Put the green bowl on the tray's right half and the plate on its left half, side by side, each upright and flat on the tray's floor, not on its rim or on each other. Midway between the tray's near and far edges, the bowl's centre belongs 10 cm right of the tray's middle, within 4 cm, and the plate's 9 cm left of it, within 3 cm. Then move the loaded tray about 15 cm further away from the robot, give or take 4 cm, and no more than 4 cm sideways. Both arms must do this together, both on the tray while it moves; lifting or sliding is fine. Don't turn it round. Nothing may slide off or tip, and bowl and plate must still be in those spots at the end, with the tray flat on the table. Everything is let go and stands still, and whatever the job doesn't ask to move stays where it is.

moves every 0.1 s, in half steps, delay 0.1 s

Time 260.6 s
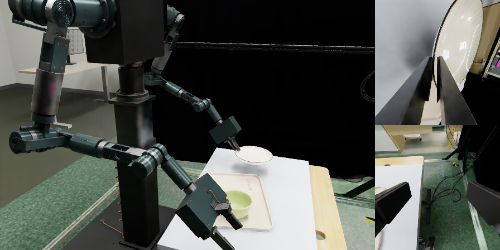C520 R530627390566570474462501408080e400577437 L558652557547575453555433450006e458574641 E500560

L376528350497560499495e545510503
L417514413498538496495e527506502
L468504470499514498495e511502500
L496502495
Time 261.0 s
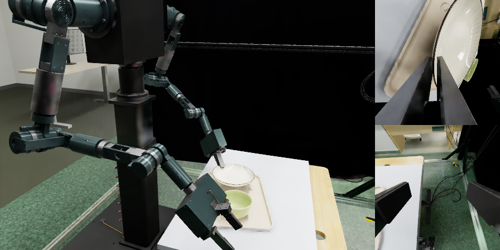C520 R530627390566570474462501408080e400577437 L540656536531574440537432437005e464575642 E500560

hold
hold
hold
hold
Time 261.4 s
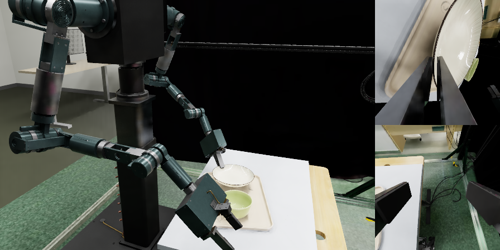C520 R530627390566570474462501408080e400577437 L540657537532574440537432436005e465575642 E500560

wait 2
L498510496
L500520494
L498524496
L498524496
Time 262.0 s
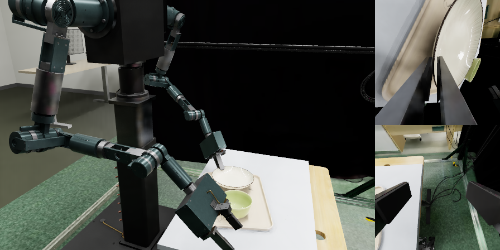C520 R530627390566570474462501408080e400577437 L540660535531573440537432437005e465576641 E500560

L498524496
L501524497
L502518499
L500512500
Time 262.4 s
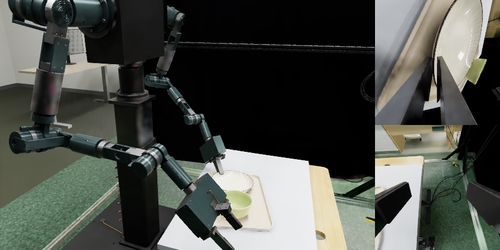C520 R530627390566570474462501408080e400577437 L540665535532574440537432436005e466576639 E500560

L500506500500500500516
L498502501500500500516
L498502501500500500506
hold
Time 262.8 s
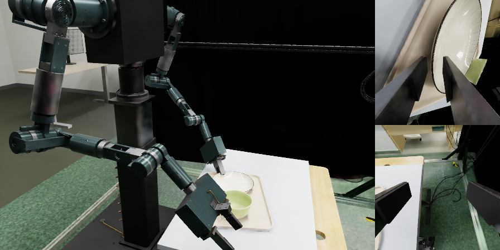C520 R530627390566570474462501408080e400577437 L540665535532573439536431437021e466576639 E500560

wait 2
L493482514
L484464528
L488434522
L491414515
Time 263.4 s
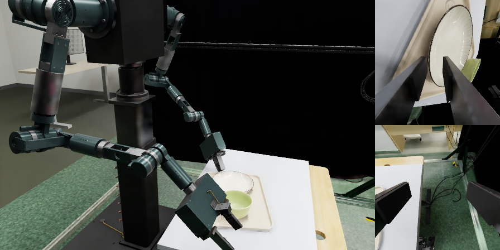C520 R530627390566570474462501408080e400577437 L539657539532573440536432436021e463575643 E500560

L494412507
L498416501
L498458501
L501490497
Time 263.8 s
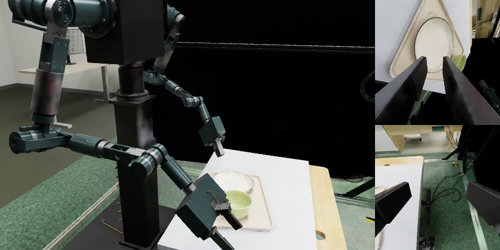C520 R530627390566570474462501408080e400577437 L539640538533572439536430438021e460573647 E500560

hold
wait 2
L494514500506504500500e501502493
L479544502524514496500e505508476
L466574505545524493500e509512453
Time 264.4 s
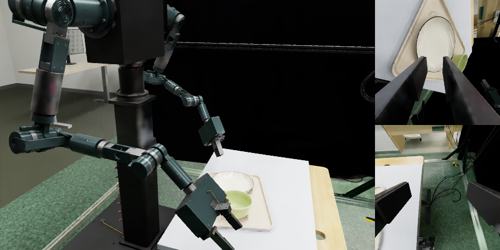C520 R530627390566570474462501408080e400577437 L536646540530578445533437429021e461574644 E500560

L463584509558534489500e515514436
L467572514566538486500e516514424
L481548516565538484500e518510423
L494524511559534485500e519506430
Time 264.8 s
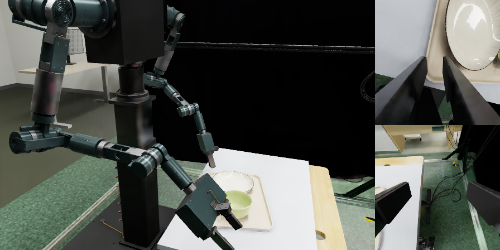C520 R530627390566570474462501408080e400577437 L529661544529594480504478403021e463576632 E500560

L500506511546526486500e516504444
L502496506527516491500e509500468
L502496499509506496500e503500486
hold
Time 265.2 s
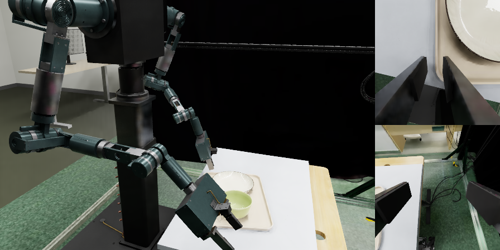C520 R530627390566570474462501408080e400577437 L530661546534594497490501401021e466577623 E500560

hold
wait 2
R492554564503492512500e502502525
R472660717507470534500e505502582
R477622676508476525500e505500565
